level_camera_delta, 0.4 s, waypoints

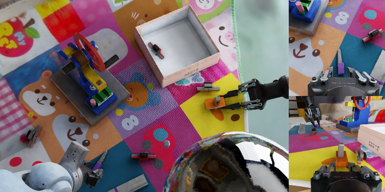R 236 1106 442, -93 35 -12, -13 -1 99, 30. L -137 1098 244, 21 92 34, 85 0 -53, 36. Camera 1113, 0 92 39, 100 0 0

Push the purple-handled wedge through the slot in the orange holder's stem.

R500500500500500500470 L501504499499499500496
